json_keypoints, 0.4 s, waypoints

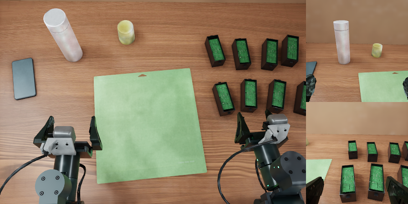R 260 -231 161, 98 9 -19, 8 -100 -4, 76. L 242 246 198, 100 -1 -8, -1 -100 -1, 94. Camera 45 49 863, 35 -1 -94, -2 -100 1
{"right": {"points": [143.0, -242.1, 184.7, 256.2, -183.3, 163.4, 264.3, -279.0, 159.3]}, "left": {"points": [122.7, 247.7, 207.1, 241.4, 189.0, 197.2, 243.1, 303.1, 198.1]}}

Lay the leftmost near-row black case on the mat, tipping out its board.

{"right": {"points": [220.3, -218.8, 207.9, 311.3, -154.6, 142.2, 327.4, -249.3, 142.2]}}
